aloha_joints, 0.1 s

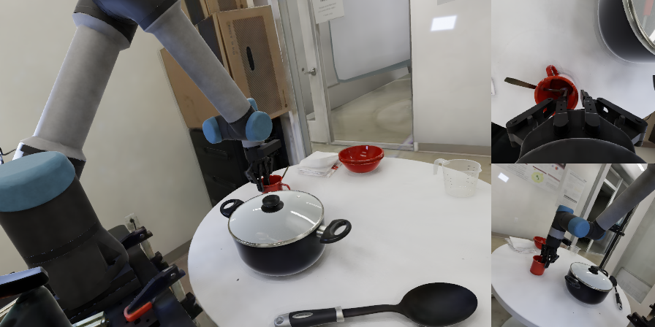R joints -178 -50 112 -152 -90 84, 551 155 81, -1 0 -100, -99 -15 1, 27. Camera 62 -522 467, 51 79 -33, 77 -60 -24
[-3.104, -0.869, 1.953, -2.651, -1.569, 1.457, 0.31]

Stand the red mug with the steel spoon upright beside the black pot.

[-3.104, -0.904, 1.955, -2.619, -1.569, 1.457, 0.36]
